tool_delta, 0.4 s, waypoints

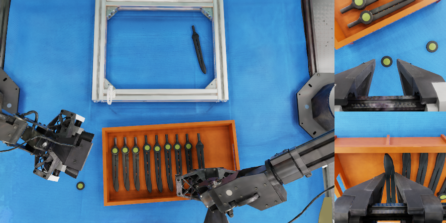R 123 748 -20, 1 99 11, -100 2 -7, 12. L -180 738 44, 37 92 -14, -35 0 -94, 31. Camera 787, 4 98 19, 100 -4 0

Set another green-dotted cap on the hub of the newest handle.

R500500500500500500488 L488500516500497499501
